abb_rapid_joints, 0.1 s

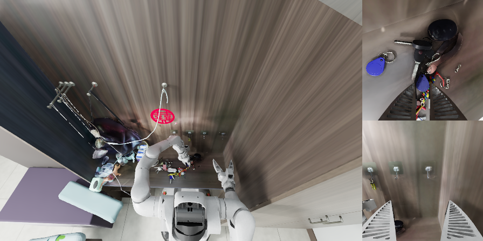R joints -143 5 8 -167 6 -24 6, 360 -258 340, 94 0 -34, -1 -100 -3, 119. L joints 1 13 103 -51 -119 60 15, 454 -6 20, -12 -25 -96, -40 -88 27, 29. Camera -121 28 1446, 62 2 -79, 3 -100 -1
T_ROB_R: MoveAbsJ [-142.9,4.8,7.9,-167.2,5.7,-23.9,6.4], vmax, fine, tool0;
T_ROB_R: g_MoveTo 118.6;
T_ROB_L: MoveAbsJ [0.6,13.2,103.1,-50.6,-119.4,59.5,14.8], vmax, fine, tool0;
T_ROB_L: g_MoveTo 28.8;

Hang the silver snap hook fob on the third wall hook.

T_ROB_L: MoveAbsJ [0.6,13.2,103.1,-50.5,-119.4,59.5,14.7], vmax, fine, tool0;
T_ROB_L: g_MoveTo 17.5;
